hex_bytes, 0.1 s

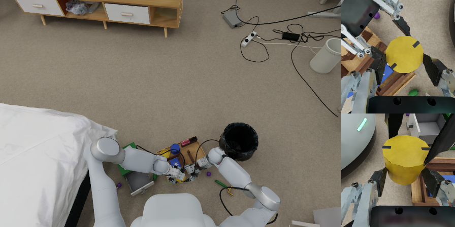R 55 1374 299, -70 65 -29, -40 -2 92, 60. L 40 1341 294, 40 92 -2, -40 16 -91, 62. Camera 1562, -1 87 50, 100 1 0

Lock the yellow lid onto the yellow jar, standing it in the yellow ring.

8058017F58008008003D0800800800800800800CAA
